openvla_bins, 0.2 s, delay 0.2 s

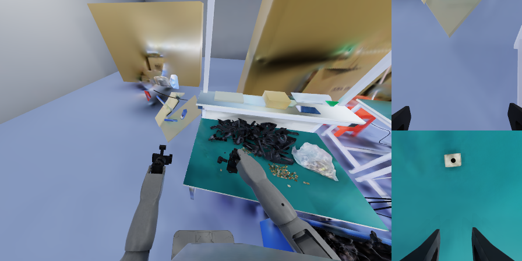R 249 284 789, 1 68 73, 38 -68 63, 29. L -243 190 834, -11 -13 98, 99 11 12, 89. Base. Camera 817, 0 -69 -72

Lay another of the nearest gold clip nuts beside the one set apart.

153 133 121 129 134 133 84 128 128 128 128 128 128 252 128 128 128
